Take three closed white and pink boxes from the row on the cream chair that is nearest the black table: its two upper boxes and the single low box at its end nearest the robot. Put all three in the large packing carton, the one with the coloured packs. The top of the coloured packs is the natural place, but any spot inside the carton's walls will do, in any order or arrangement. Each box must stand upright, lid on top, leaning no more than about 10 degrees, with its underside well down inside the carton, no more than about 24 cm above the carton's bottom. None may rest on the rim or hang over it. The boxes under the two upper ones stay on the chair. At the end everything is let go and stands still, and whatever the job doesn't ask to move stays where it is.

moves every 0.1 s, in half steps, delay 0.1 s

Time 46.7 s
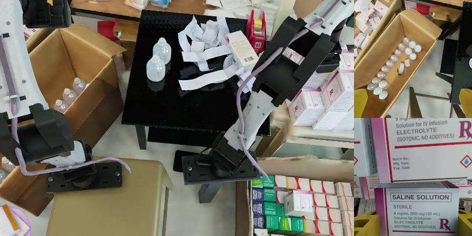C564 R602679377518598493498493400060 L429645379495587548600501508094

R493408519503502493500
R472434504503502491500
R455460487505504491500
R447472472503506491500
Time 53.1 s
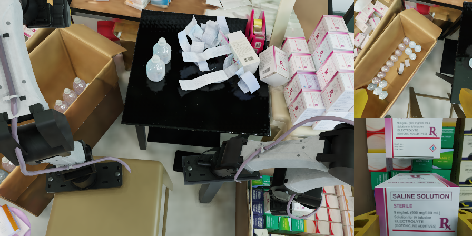C564 R594763302529596503493505400060 L429645379495587548600501508094

R504522497
R504520497
R502514498
R502510498
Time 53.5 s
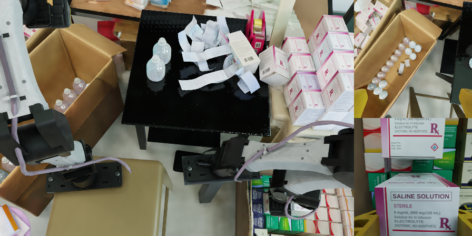C564 R594766302529596503492505400060 L429645379495587548600501508094

R504506497
R504506497
R504506497
R504506497
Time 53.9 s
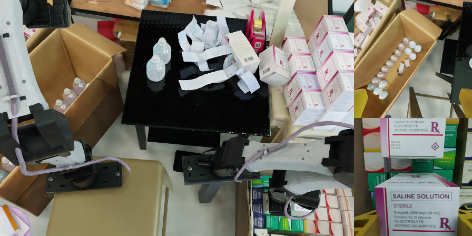C564 R594767302529596503493505400060 L429645379495587548600501508094

R502504498
hold
hold
hold
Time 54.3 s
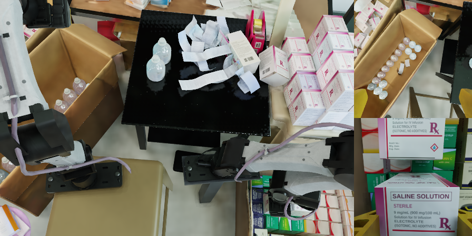C564 R594767301530595503492506400060 L429645379495587548600501508094

hold
R500512500
R500522500
R498522500
R496520501
R498516500
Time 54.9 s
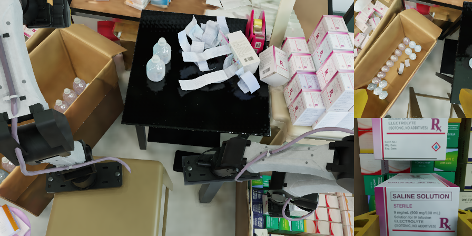C564 R594770301530595503492506400060 L429645379495587548600501508094

R498518500
R498514500
R496514501
R498514500
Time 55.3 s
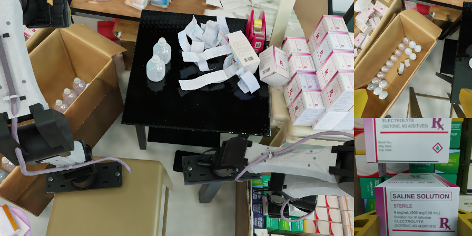C564 R595773301530595503492505400060 L429645379495587548600501508094

R498512500
R498506502
R496504503
R496504503500500500527
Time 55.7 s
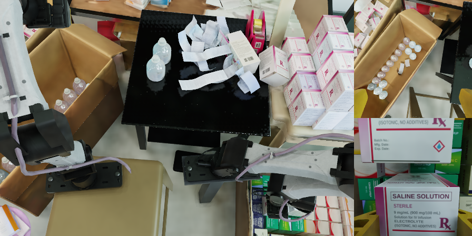C564 R595775301530595503492505400060 L429645379495587548600501508094

R496502503500500500527
R496502503500500502515
R496502503
hold
